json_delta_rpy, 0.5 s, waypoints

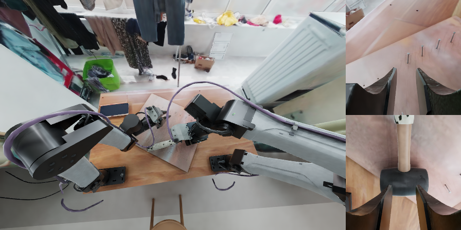R 139 -117 104, -7 37 -93, 98 20 1, 32. L 272 -12 69, 47 -88 -6, -88 -47 -6, 26. Camera 60 5 565, 38 -8 -92, -10 -99 5

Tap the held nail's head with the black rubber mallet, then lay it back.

{"done": true}
